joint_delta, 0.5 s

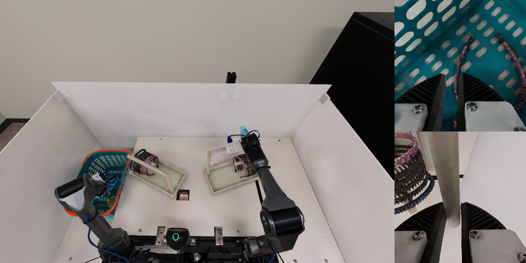R joints 9 91 -85 -24 58 -84, 429 -295 241, 57 -25 -78, 82 28 50, 17. L joints 32 120 -43 -32 -11 19, 300 517 -91, 32 34 -89, 73 -69 0, 15. Camera -61 -38 923, 64 0 -77, 1 -100 1

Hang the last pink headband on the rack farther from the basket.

R500500500500500500483 L499573497625434365501
